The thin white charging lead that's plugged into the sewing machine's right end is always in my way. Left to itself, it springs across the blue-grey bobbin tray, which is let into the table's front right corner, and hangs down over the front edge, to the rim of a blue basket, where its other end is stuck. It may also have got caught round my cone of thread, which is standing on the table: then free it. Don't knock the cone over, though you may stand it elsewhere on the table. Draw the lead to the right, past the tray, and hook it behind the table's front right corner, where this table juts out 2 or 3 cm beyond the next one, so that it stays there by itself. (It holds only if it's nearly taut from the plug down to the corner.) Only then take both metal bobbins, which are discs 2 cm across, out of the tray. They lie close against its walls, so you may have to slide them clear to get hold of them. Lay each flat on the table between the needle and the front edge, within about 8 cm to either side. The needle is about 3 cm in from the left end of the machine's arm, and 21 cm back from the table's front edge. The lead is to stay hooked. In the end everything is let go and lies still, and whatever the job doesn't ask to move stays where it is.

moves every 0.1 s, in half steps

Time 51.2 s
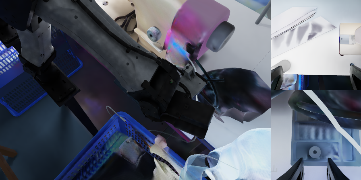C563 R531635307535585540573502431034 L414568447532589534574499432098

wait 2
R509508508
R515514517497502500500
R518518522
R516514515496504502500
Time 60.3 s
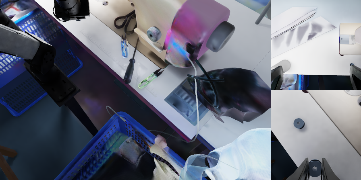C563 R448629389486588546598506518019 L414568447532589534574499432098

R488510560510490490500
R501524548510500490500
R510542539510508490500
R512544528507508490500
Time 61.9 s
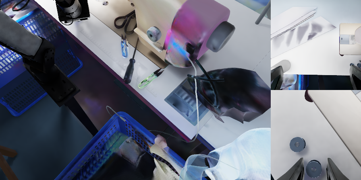C563 R445638397487585551598502522034 L414568447532589534574499432098

R506460497
R503432489494516497516
R498406487496528499516
R495392485497538500508
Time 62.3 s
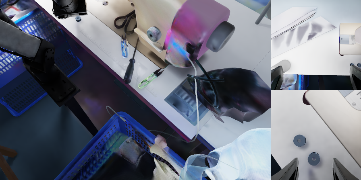C563 R446630395494587549599499514049 L414568447532589534574499432098

R494396472492544503500
R493402463489548506500
R493404461487550505500
R498432468490538505500
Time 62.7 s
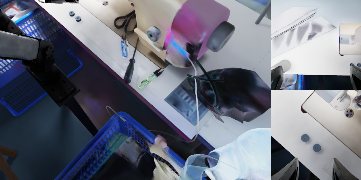C563 R444615393504588547600499494049 L414568447532589534574499432098

R501462476493526504500
R504484482494516503500
R503486491499508501500
R501480501
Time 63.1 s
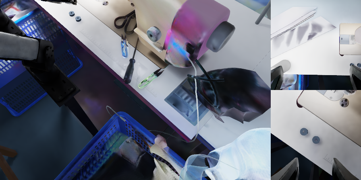C563 R444615389506591541599500486049 L414568447532589534574499432098

R500478506507500501500
R500478508508500500500
R500482508508500500500
R499488507
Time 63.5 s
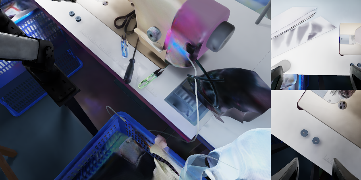C563 R445612390507590543599500485049 L414568447532589534574499432098

R499494504
R500498503
hold
hold
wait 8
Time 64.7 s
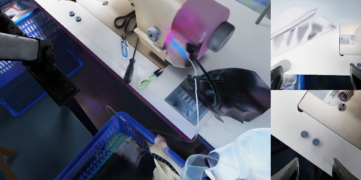C563 R445612390507589544599500485049 L414568447532589534574499432098

hold
hold
hold
hold
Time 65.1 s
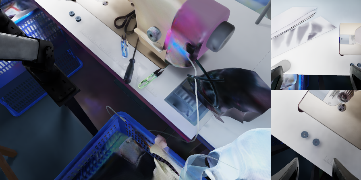C563 R445612390507589545599500485049 L414568447532589534574499432098

done
